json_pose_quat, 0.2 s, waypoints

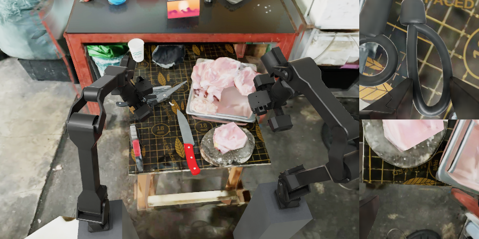R 225 -254 213, 24 6 -97, 96 11 24, 85. L 401 151 66, 14 -31 -94, -91 -42 1, 26. Camera -313 87 941, 59 -7 -80, -12 -99 0
{"right": {"position": [0.225, -0.254, 0.213], "rotation": [0.071, 0.659, 0.742, 0.102], "gripper": 0.085}, "left": {"position": [0.401, 0.151, 0.066], "rotation": [0.094, 0.831, -0.530, 0.142], "gripper": 0.026}}

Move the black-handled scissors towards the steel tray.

{"left": {"position": [0.403, 0.136, 0.062], "rotation": [0.088, 0.849, -0.501, 0.139], "gripper": 0.000}}
